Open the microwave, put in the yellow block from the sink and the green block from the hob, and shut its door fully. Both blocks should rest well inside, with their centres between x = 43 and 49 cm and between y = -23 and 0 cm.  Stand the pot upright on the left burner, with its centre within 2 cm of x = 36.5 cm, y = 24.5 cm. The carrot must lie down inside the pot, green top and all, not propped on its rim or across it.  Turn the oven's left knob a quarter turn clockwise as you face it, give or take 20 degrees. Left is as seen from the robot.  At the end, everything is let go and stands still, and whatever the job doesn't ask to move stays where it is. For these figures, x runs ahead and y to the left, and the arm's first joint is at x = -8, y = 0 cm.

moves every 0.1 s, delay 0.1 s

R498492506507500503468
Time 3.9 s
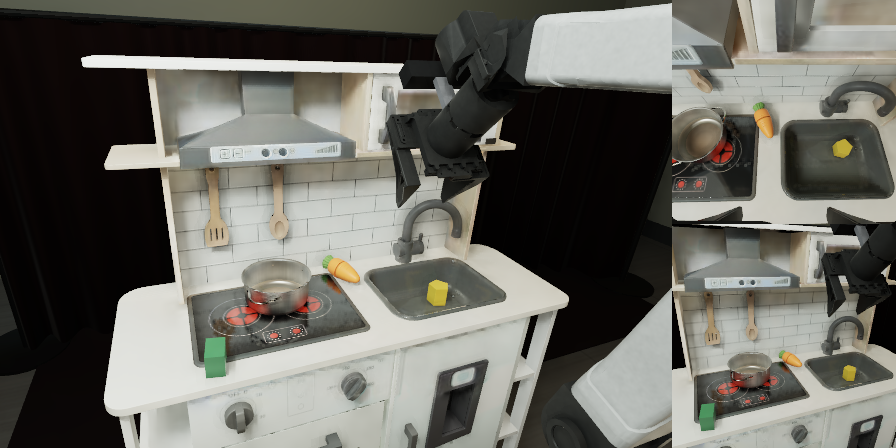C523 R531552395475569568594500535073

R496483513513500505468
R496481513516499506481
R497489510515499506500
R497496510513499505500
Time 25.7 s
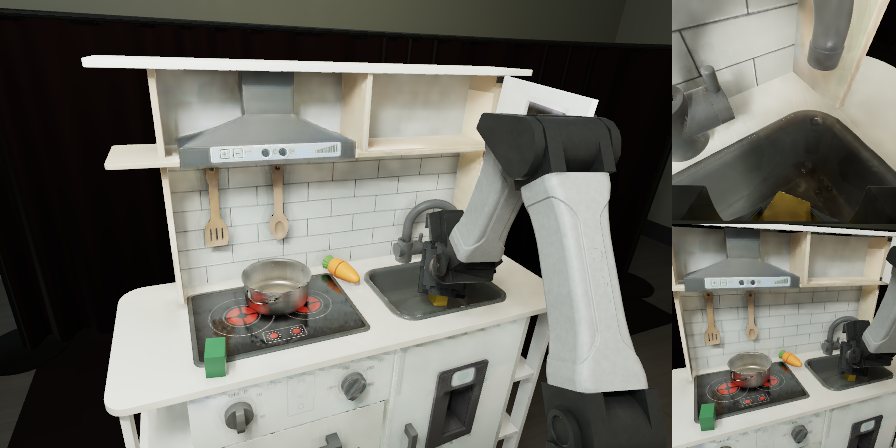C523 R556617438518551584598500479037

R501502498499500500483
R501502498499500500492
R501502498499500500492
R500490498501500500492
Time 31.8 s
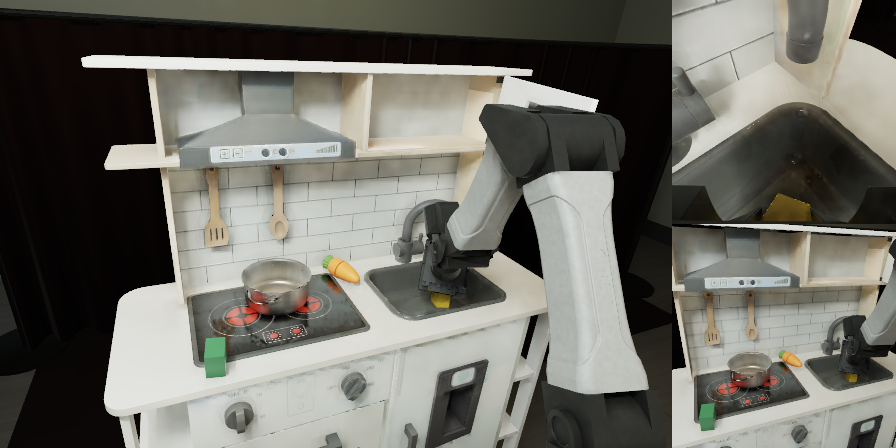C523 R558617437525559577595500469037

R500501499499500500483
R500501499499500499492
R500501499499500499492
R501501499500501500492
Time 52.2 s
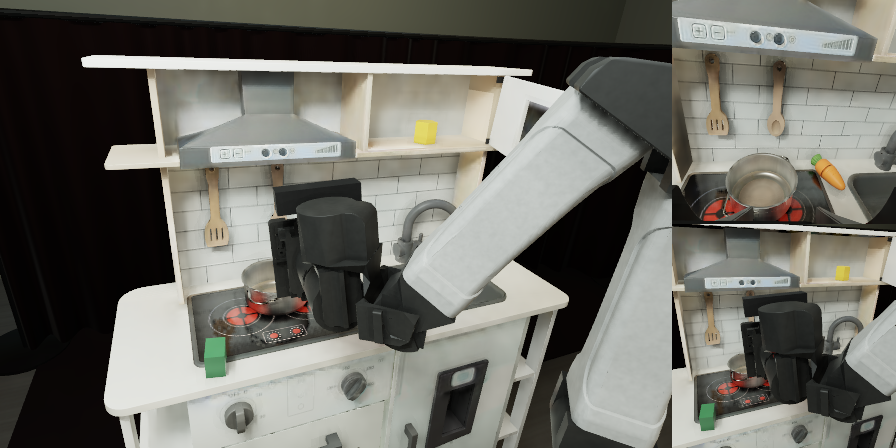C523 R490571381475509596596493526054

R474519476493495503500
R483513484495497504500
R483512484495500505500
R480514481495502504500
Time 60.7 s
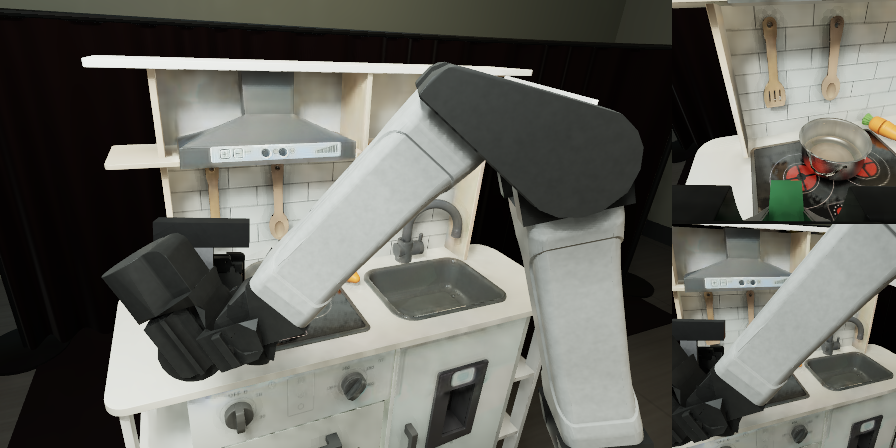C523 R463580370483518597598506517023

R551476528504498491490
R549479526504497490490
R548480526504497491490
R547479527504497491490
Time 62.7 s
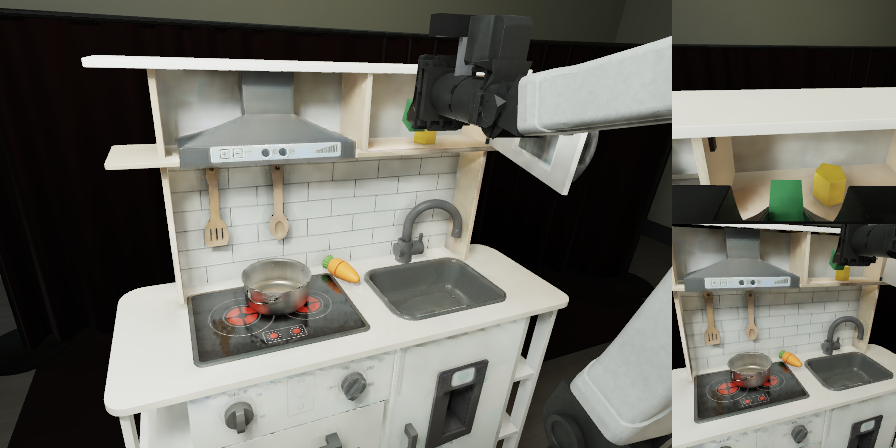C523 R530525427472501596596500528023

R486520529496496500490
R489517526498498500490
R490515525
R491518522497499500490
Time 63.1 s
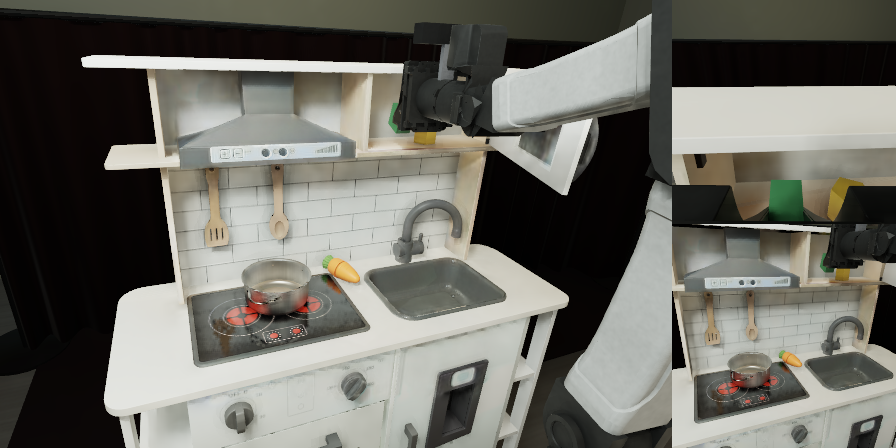C523 R526528435468502595595500532023

R493517516497499500490
R493517513497499500490
R493517512497499500490
R493518512497499500490
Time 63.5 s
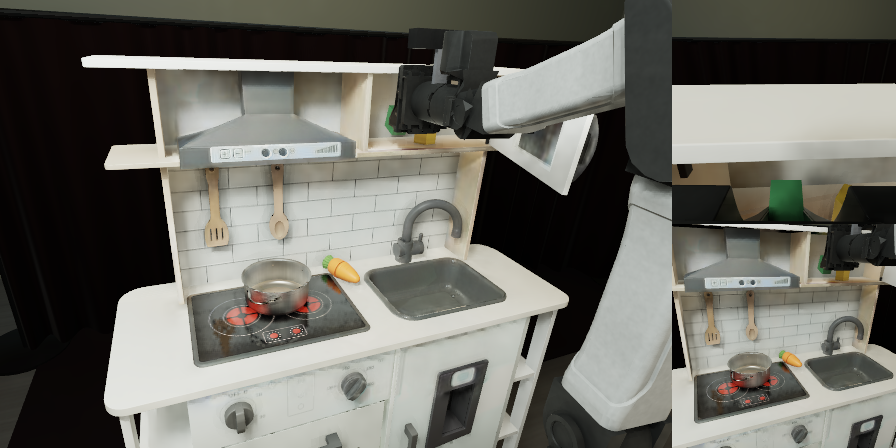C523 R526529438468502595595500532023

R493521512497499500490
R493521513497499500490
R494522513496499500490
R494520510496499500490
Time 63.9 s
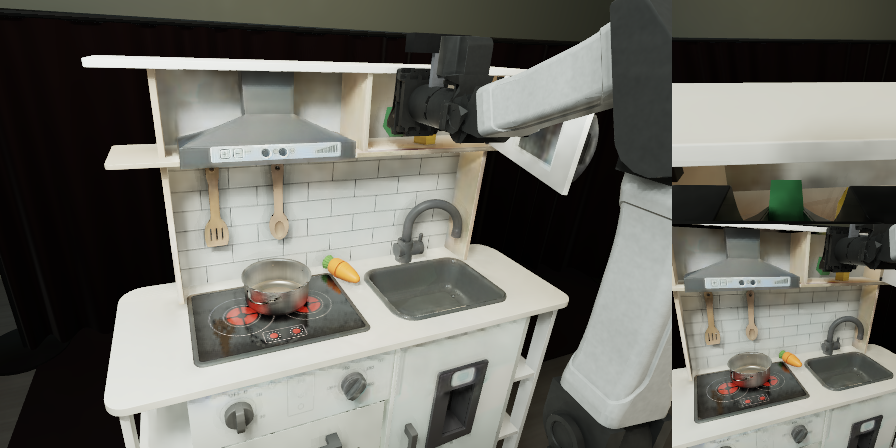C523 R525531440468501595595500532023

R494517508497499500490
R495514507
R495514506497499500490
R495515506497499500490
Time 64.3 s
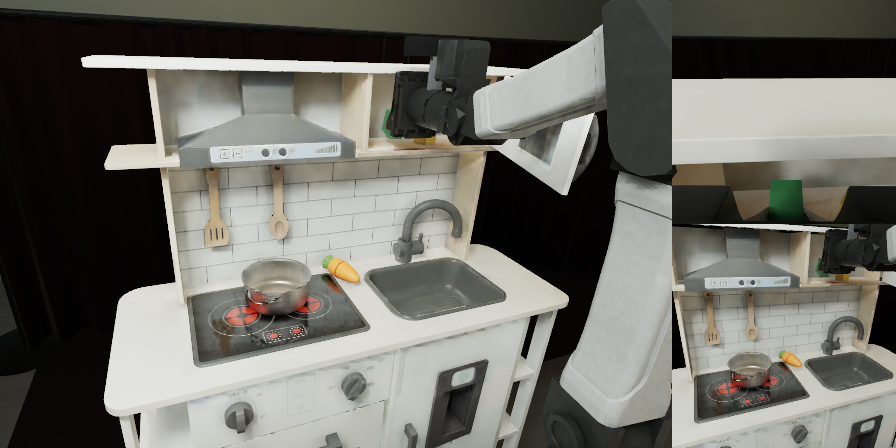C523 R525532441468502595595500532023

R495515506497499500490
R496514505497499500490
R498509503
R499503501
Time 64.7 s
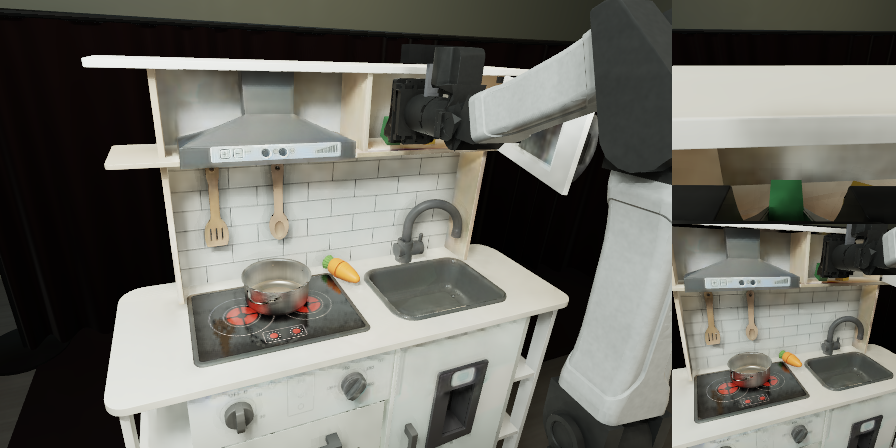C523 R524535443468504595595501532023

R499503500
R499503500
R499503500
R499503500
R500503500
R500502500
R500502500
R500502500
R500502500
R500502500499500500514
R500502500499500500514
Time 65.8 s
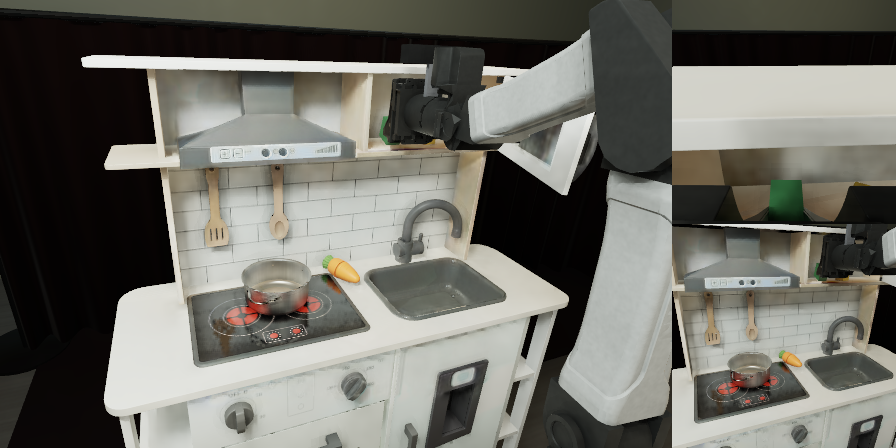C523 R524535443468503595595501532023

R500502500499500499514
hold
R500496499
R501495500
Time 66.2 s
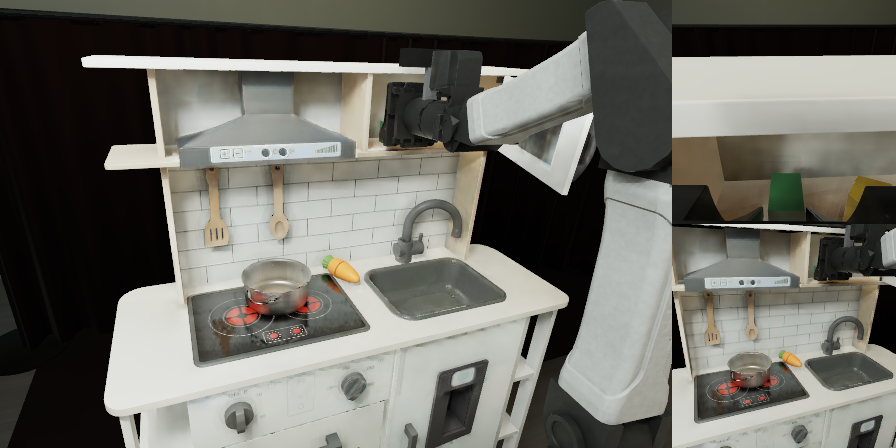C523 R524537443467506594595501532037

R501495500
R501495500
R506494485
R510493471
R512494464
R515491458501501500500
R518493457499501499500
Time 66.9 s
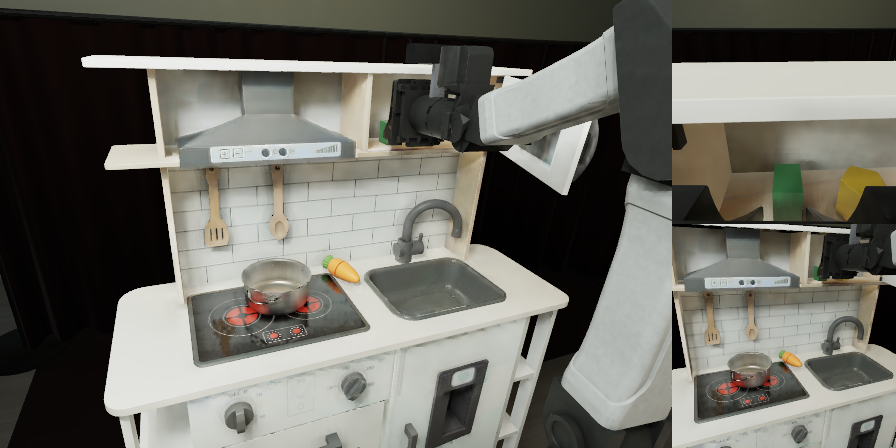C523 R526534436467504594595501532037

R518499462497502499500
R529488466494505498500
R540480468489508497500
R549464469491511497500
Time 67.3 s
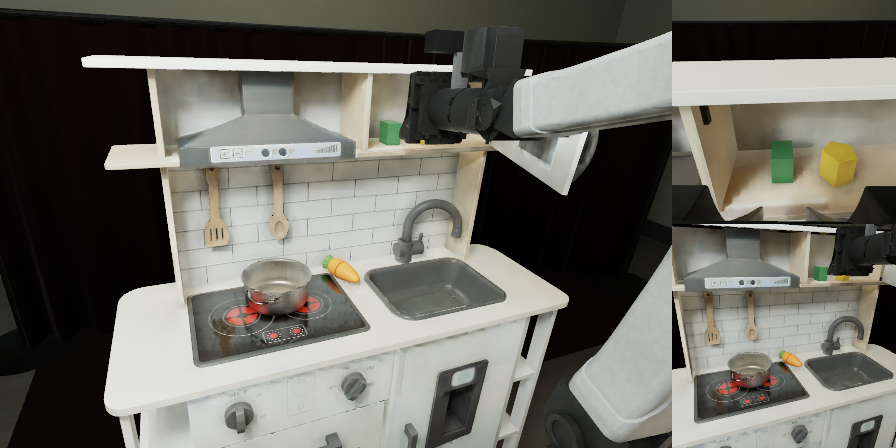C523 R532534424471515594596502529037

R550441472498511498500
R550436471503509499500
R551443470504508499500
R549452470502507499500
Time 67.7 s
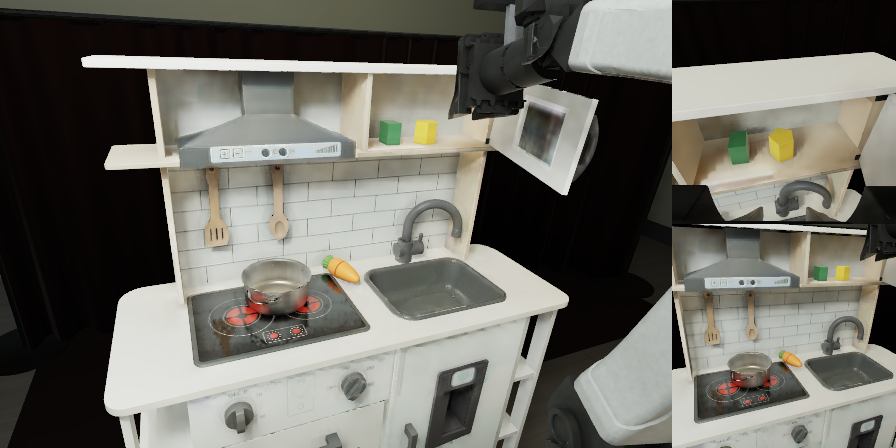C523 R550521415484526595599503516037

R547456470501506498500
R541462474502503498500
R536469478502500498500
R530478481
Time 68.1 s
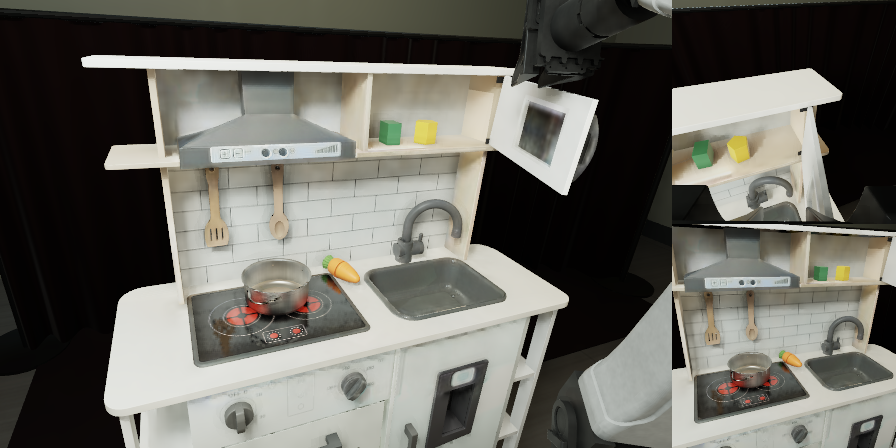C523 R568508407494528596600503505037

R530488486499495498500
R532497491497492499500
R533505494496491499500
R533507495496489499500
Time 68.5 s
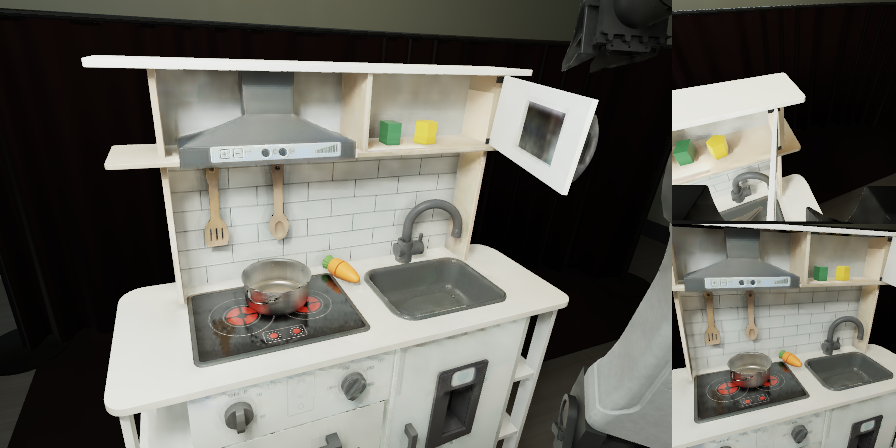C523 R582504402496530595600503504037

R531506494497487498500
R532504495498487497500
R519502497500489497500
R516506498500489497500
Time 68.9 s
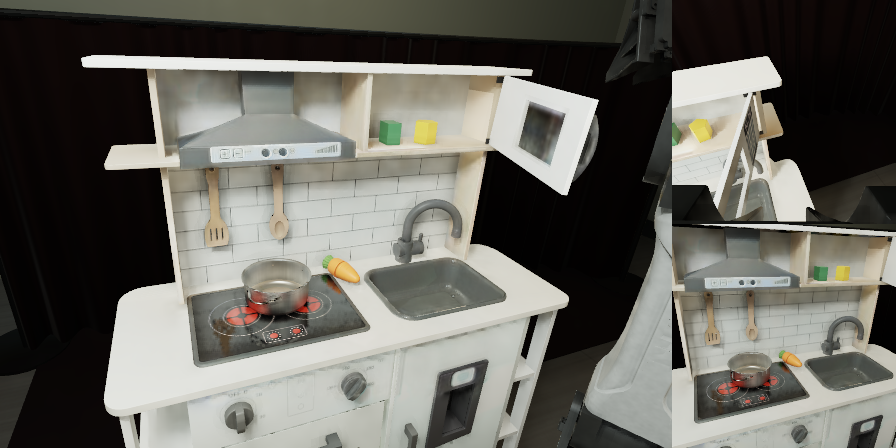C523 R596507399489536593599505509037

R517510497499489497500
R515521498497490496500
R508531501495490496500
R498540500493489496500
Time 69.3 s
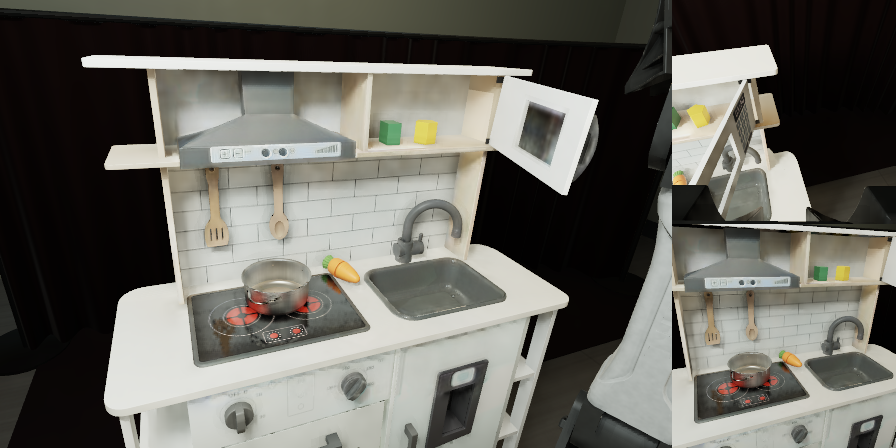C523 R601511398482539590598505518037

R496548499491488496500
R497542499492491498500
R489530499495493498500
R477521497497495499500
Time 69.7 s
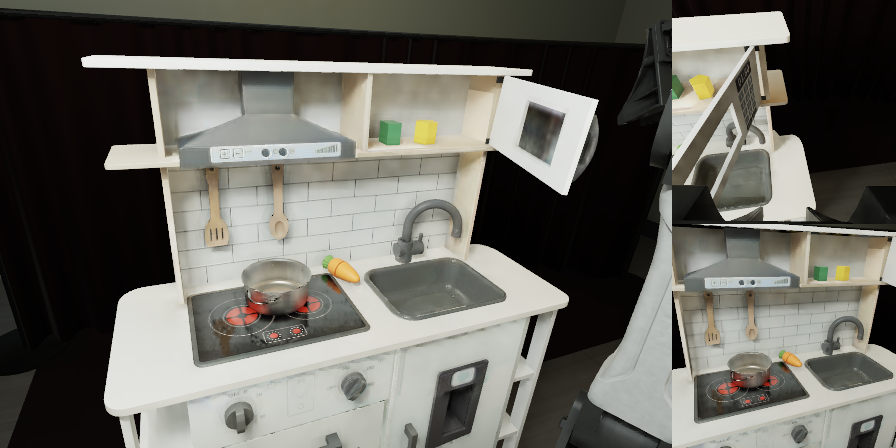C523 R601521398476546586597503526037

R466513495498496499500
R461502491499497498500
R458496491
R457499493499499499500
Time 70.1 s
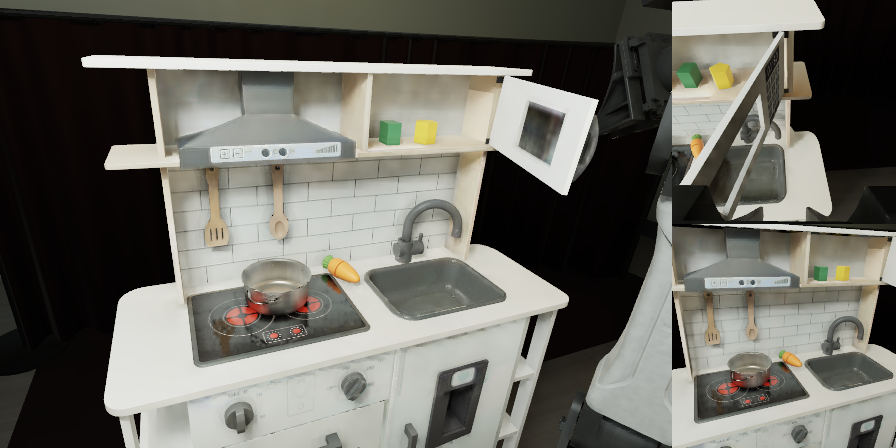C523 R591524398470547583594502533037

R457504497498499501500
R457506500497499502500
R465507500496501502500
R466508503496502502500
